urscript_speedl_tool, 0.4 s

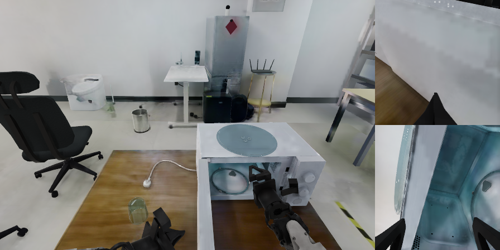R 237 482 495, -11 8 99, 28 96 -5, 75. L -20 508 302, 75 34 57, 60 1 -80, 0. Base. Camera 692, 0 48 88, 100 0 0

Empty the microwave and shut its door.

speedl(in_tool([-0.050, 0.064, -0.008, -0.16, -0.28, -0.65]), a=5) # right
rq_move(88) # right
speedl(in_tool([0.000, 0.000, 0.000, 0.00, 0.00, 0.00]), a=5) # left
rq_move(255) # left
set_base([0.000, 0.000, 0.000])
